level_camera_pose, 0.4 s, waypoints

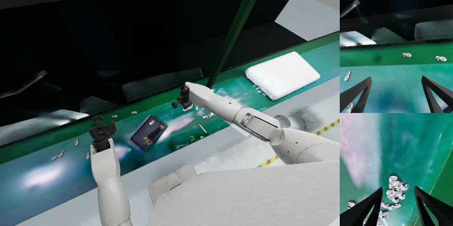R 120 807 485, -1 100 1, -54 -1 84, 58. L -395 706 274, -40 60 69, 90 14 41, 89. Base. Head -25 62. Camera 875, 2 89 46, 100 -2 0
R530702371499600501446499584058 L401676319460560569590514541089 B500500500 E500500

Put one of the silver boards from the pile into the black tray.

R543706377499600501451499587059 E500499
